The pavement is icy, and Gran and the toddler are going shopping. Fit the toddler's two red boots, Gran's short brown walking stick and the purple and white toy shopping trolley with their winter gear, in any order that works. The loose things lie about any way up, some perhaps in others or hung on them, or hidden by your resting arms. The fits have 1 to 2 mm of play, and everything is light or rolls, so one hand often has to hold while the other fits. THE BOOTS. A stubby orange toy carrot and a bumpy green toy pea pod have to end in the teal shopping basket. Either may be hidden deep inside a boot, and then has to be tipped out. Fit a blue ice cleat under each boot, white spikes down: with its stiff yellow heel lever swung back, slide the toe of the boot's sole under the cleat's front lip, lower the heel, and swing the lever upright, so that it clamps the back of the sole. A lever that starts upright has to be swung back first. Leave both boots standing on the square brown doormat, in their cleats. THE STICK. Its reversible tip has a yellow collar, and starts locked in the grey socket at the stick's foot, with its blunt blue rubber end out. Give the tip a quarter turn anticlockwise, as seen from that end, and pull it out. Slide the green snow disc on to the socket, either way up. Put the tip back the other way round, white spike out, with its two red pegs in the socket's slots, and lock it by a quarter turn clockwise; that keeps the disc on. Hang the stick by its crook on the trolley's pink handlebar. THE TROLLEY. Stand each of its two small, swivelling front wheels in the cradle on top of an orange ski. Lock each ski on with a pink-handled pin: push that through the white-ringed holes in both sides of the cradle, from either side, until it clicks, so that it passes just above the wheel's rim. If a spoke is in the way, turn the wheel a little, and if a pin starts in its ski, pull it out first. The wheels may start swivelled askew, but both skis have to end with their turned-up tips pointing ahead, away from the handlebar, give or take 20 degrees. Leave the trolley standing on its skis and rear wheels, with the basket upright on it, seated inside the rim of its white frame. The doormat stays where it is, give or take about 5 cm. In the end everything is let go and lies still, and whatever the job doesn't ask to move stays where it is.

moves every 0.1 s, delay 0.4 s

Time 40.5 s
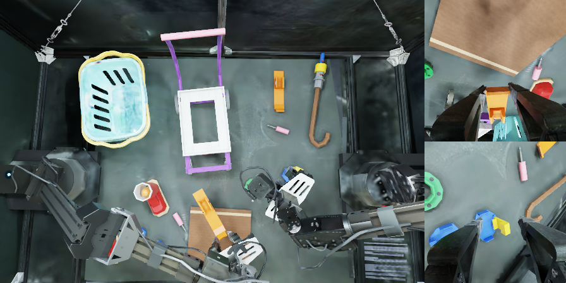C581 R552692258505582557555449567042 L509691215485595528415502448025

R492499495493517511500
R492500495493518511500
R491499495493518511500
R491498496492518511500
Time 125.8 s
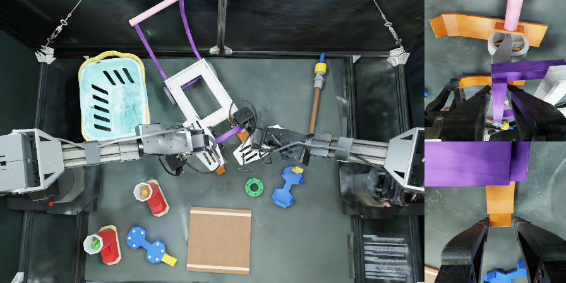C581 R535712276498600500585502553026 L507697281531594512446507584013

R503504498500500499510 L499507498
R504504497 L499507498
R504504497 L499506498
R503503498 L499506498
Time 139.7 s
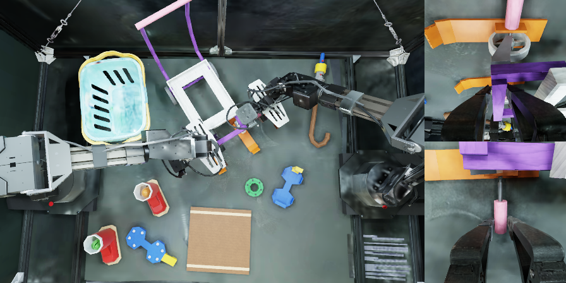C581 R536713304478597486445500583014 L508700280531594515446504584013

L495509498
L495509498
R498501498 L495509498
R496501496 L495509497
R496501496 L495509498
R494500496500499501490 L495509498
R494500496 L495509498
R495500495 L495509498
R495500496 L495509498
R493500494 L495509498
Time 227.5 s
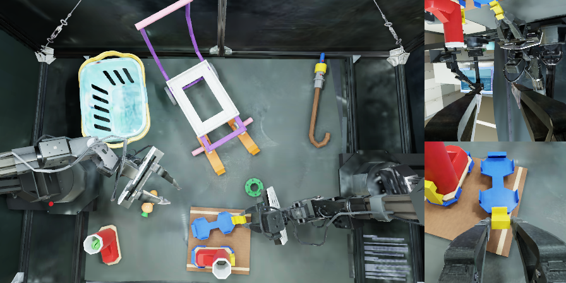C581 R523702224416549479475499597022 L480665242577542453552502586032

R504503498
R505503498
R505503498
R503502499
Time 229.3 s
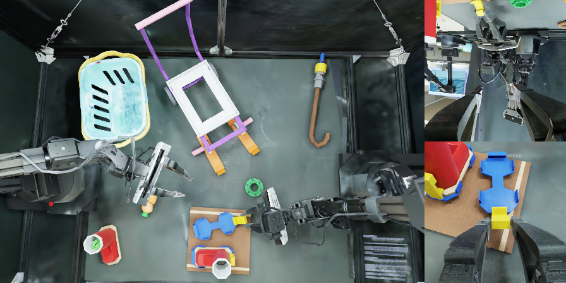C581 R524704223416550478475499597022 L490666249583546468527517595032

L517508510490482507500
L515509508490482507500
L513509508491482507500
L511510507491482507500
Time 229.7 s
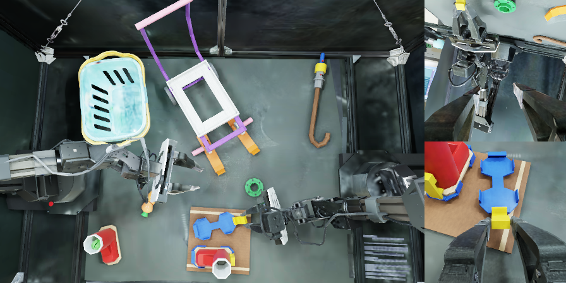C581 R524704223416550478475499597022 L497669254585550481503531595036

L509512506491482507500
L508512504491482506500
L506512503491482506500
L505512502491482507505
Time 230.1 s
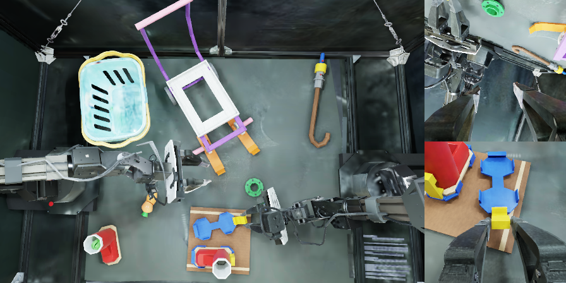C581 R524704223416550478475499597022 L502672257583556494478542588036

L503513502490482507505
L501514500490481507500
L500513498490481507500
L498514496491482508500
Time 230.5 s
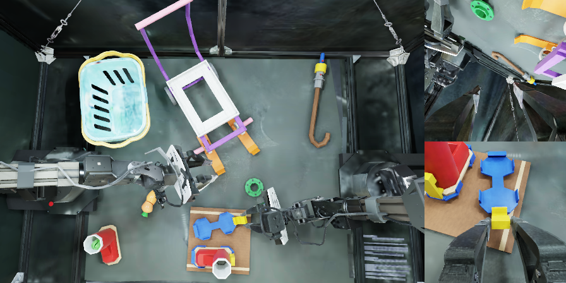C581 R524704223416550478475499597022 L505677259578562506455549575038

L496514495491482507500
L494514494492481507500
L493514493493481507500
L491514491493481508500
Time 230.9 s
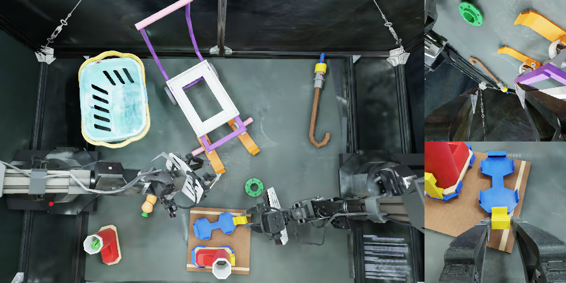C581 R524704223416550478475499597022 L504683260569571515435551556041

L490514490493481508500
L488513489494481508505
L486513487495481508505
L484512485495481509500
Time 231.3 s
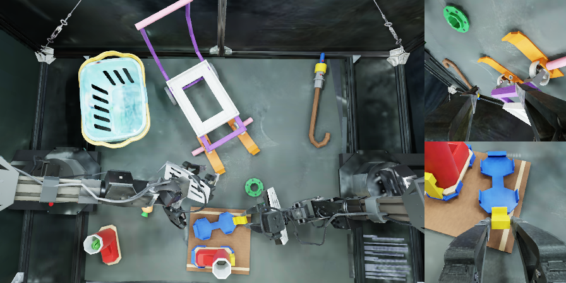C581 R524704223416550478475499597022 L502689258557579523419549533041

L483512484496482509500
L481510483497482509500
L479510482497481509500
L477509479498481509500
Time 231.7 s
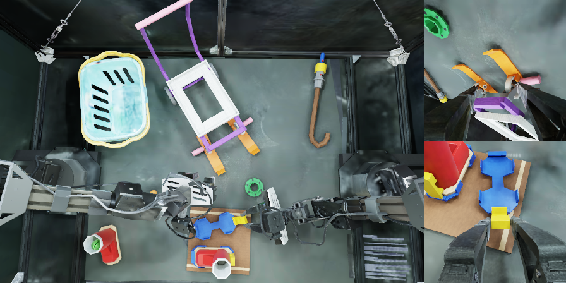C581 R524704223416550478475499597022 L497694254543586529410542511045

L476508479498481510500
L474507478499482511500
L473505477500482511500
L471504476502482511506
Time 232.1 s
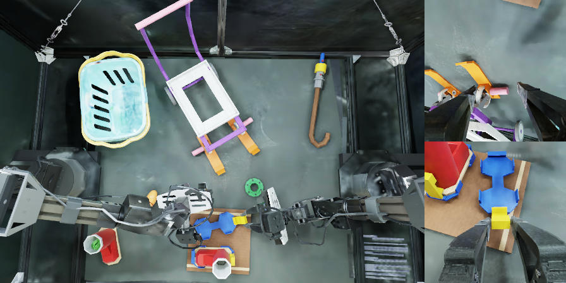C581 R524704223416550478475499597022 L489700248522592533406529483045

L470502475502483511505
L468500474503483512500
L468498473504483513500
L467496473505484513500
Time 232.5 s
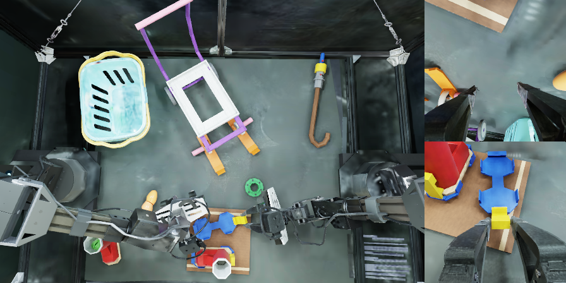C581 R524704223416550478475499597022 L480703241504594535409517463047

L466494473506485513500
L477494483504491508500
L478492483505492508500
L474490480506490510500
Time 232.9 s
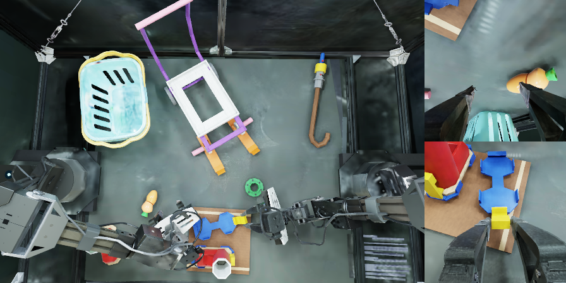C581 R524704223416550478475499597022 L467704230478590537419504441050

L478492484506492509500
L477489482506493509505
L474487479508491511505
L479489484507493509500
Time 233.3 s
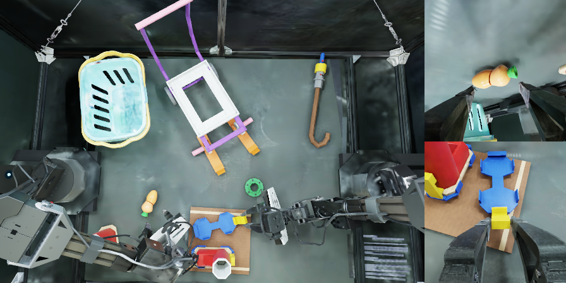C581 R524704223416550478475499597022 L458702223462584538428499430050

L477486483508494510500
L473483480509493511500
L479486484507495509500
L480484484508497509500
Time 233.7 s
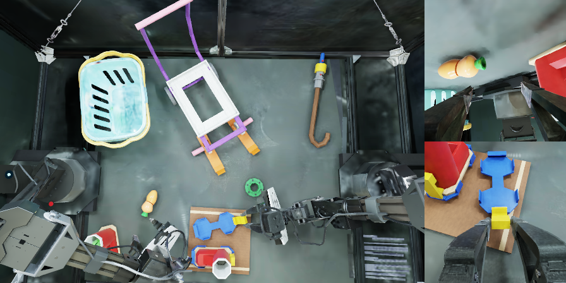C581 R524704223416550478475499597022 L450699216448575540436497423055

L480484485509496509500
L481483486509496509500
L487487491505498506500
L483483488508498509500
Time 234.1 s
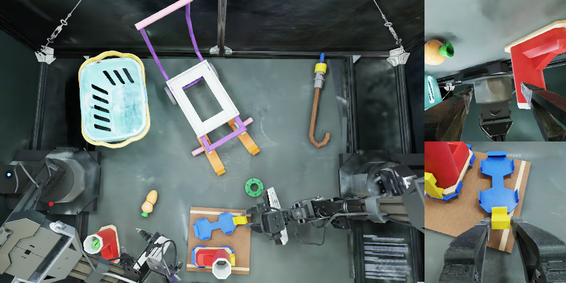C581 R524704223416550478475499597022 L442695210436564542443497418055

L477477483512497512500
L482481487510499509500
L490488494504501504500
L497494499
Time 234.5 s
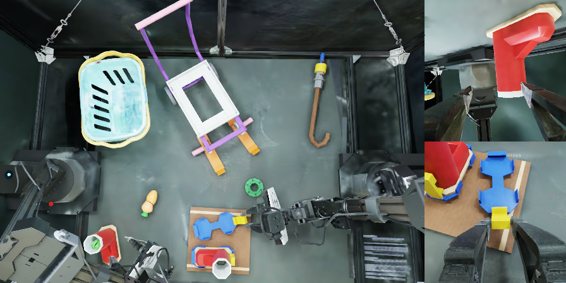C581 R524704223416550478475499597022 L437692205429555544447499415055

L500495502
L500495502
L500495502
L500496502
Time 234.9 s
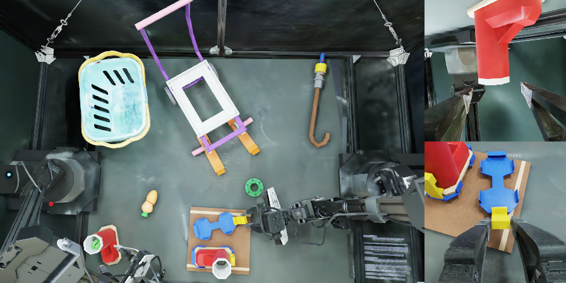C581 R524704223416550478475499597022 L432688201424544547448502415055

L500497501
L500497501
L500497501
L500498501
hold
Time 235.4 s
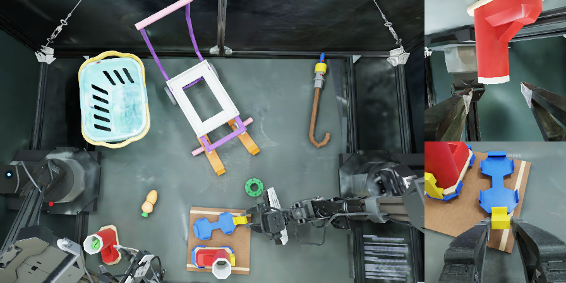C581 R524704223416550478475499597022 L432687201424544548448502415055

hold
hold
hold
hold
hold
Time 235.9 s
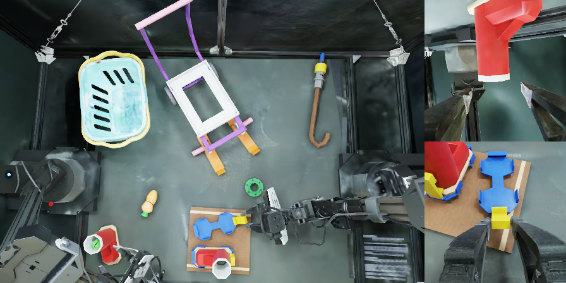C581 R524704223416550478475499597022 L432686201424544548448502415055

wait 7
L495505504
L490512507
L487513509
L486512509
L486510508
L486509508
L486509507
L488508505
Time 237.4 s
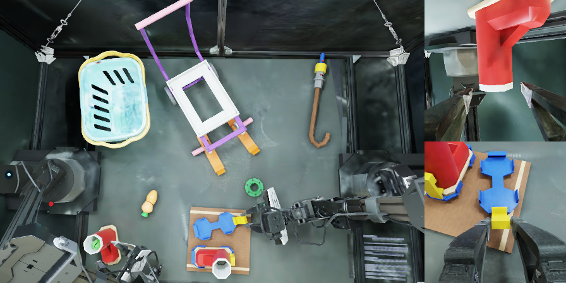C581 R524704223416550478475499597022 L428690204423544547449502414055

L490507504
L493504502
L493504502
L493505502
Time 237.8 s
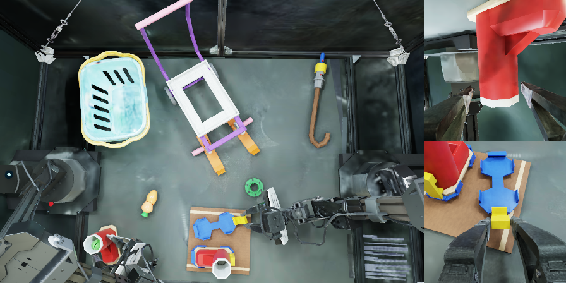C581 R524704223416550478475499597022 L424693207423544546449503414055

L491505503
L492505502
L493504502
L495503500
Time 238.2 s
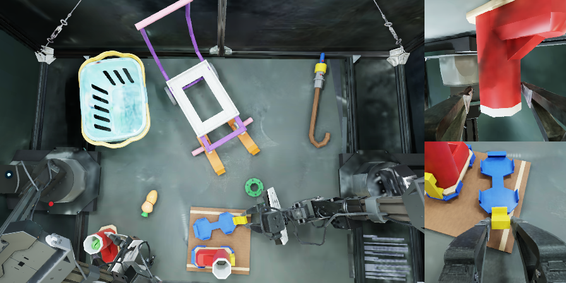C581 R524704223416550478475499597022 L422694209423544547449503414055

L497502500
L498502499
L498501499
L498501499
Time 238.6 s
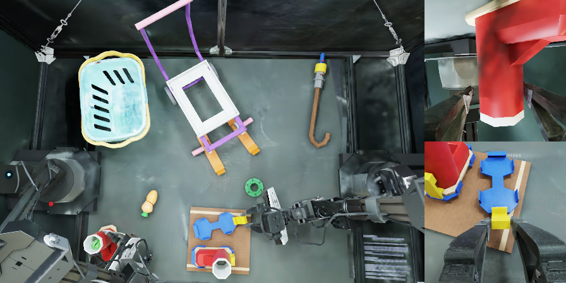C581 R524704223416550478475499597022 L421695210424544547449503414055

L498501499
L498501499
L498501500
hold
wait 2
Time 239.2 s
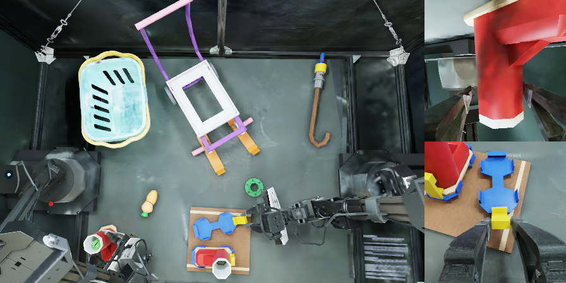C581 R524704223416550478475499597022 L420695209424545547448503414055

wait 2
L500501500501500501460
L500501500501500501460
L500501500501500501460
L500500500501501501460
L500501500501501501460
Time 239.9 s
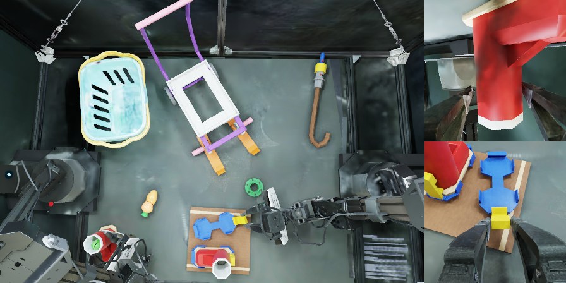C581 R524704223416550478475499597022 L420695209424544547448502414047

hold
hold
hold
hold
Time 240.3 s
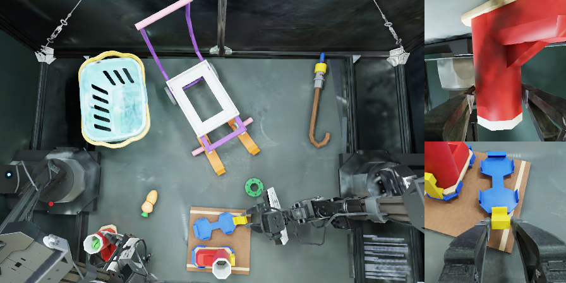C581 R524704223416550478475499597022 L420695210423543547448502414047

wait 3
L503482499499498496490
L506463499499497494490
L512461499499493488490
L517469499499490483490
L521481500499488480490
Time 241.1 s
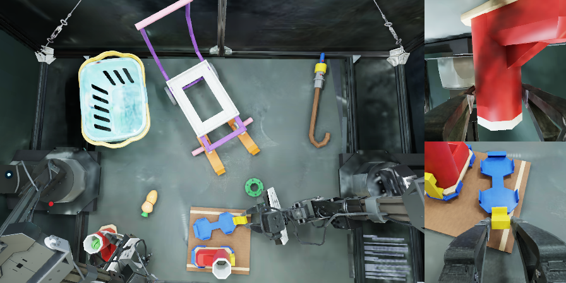C581 R524704223416550478475499597022 L420695210424543548448503415047

L522487501498488480490
L522492501498488480490
L522494500499487479490
L523497500499487479490
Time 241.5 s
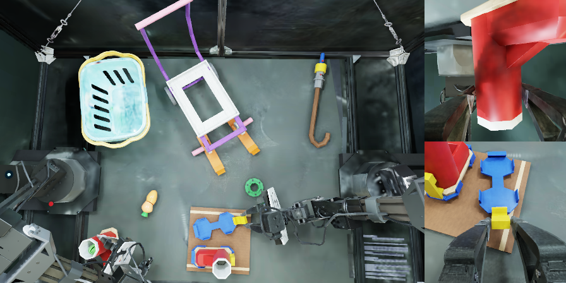C581 R524704223416550478475499597022 L424685208428556542457511411047

L524497500498488479490
L525499501498488479490
L524500501499487479490
L523501502499487479490
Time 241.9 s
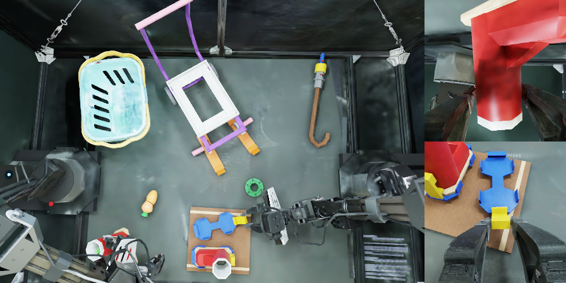C581 R524704223416550478475499597022 L430684208438571532473520406047

L522502503499488480490
L522503504500488480490
L522505504500488480490
L523506503500488479490
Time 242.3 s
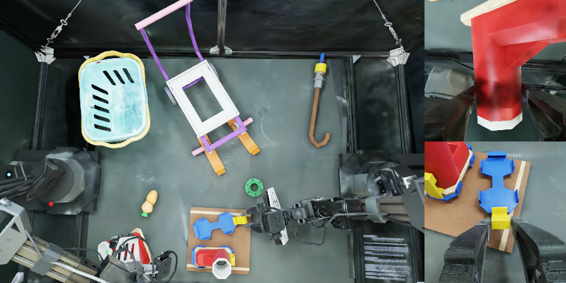C581 R524704223416550478475500597022 L437685207451584525490523403047

L523506503499488479490
L523507503499488479490
L522507504500488480490
L523509503500489480490
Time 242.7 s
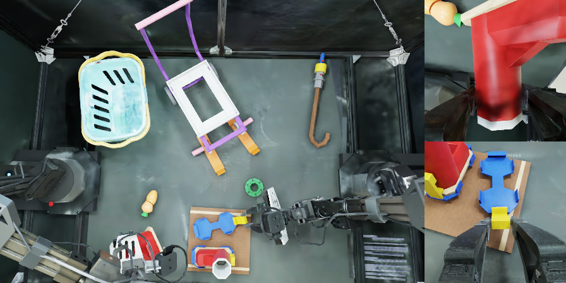C581 R524704223416550478475500597022 L445688206472594519511523403047

L522510502500490479490
L522513502499490479490
L522514501499490479490
L522519501499491479490
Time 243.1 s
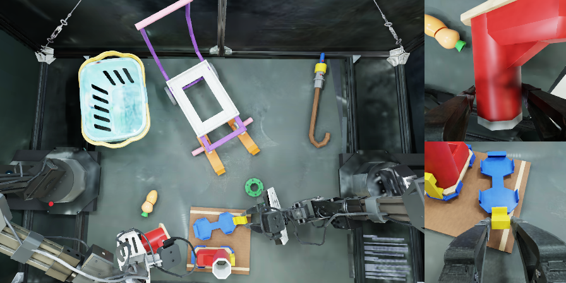C581 R524704223416550478475500597022 L453692207492598516532518407047

L522522499498492479490
L514519500502496480490
L507514501508500481490
L502509501511502482490
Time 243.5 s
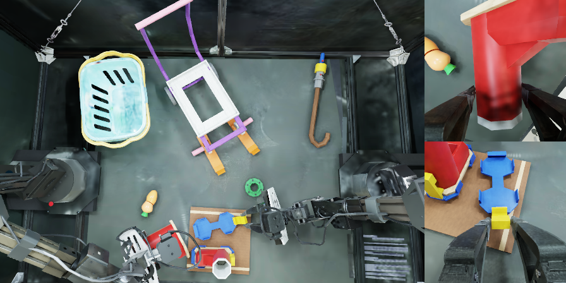C581 R524704223416550478475500597022 L460698206515598516549507413047

L501508502512503482490
L501507503513503482490
L501507504513503482490
L501505504513503482490
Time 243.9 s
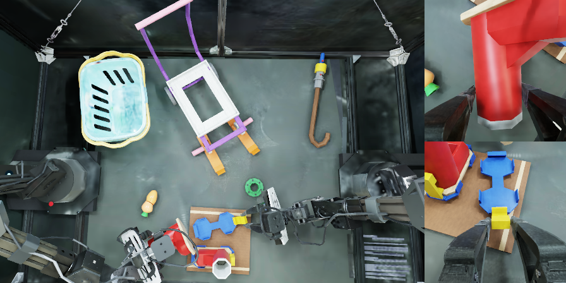C581 R524704223416550478475500597022 L464704206537590522555499416047

L501503504514503482490
L500500504514502481490
L500499503514502481490
L499498503514501481490
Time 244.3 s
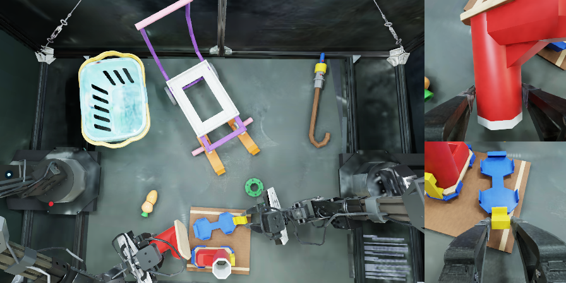C581 R524704223416550478475500597022 L464706205556576533554497416047

L499497504514501481490
L499496504514501481490
L499496503513501481490
L500495502513501481490
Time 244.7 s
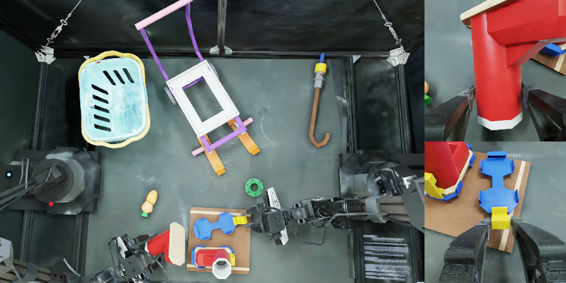C581 R524704223416550478475500597022 L464707205571556542553497415047

L500494500513500481490
L500495500508500487490
L501497500504500494490
L508492505
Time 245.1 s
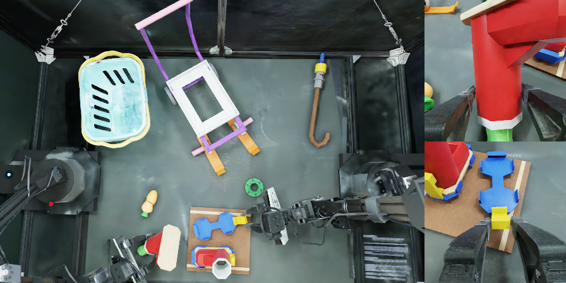C581 R524704223416550478475500597022 L463707206581532549552498415047

L514486510
L519480513
L520477515
L520476516
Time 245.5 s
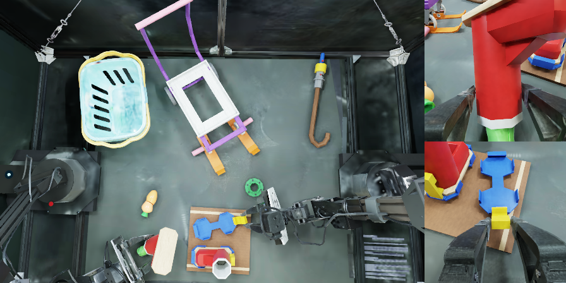C581 R524704223416550478475500597022 L463705205584520550551498414047

L519476516
L519476516
L519477516
L512484513
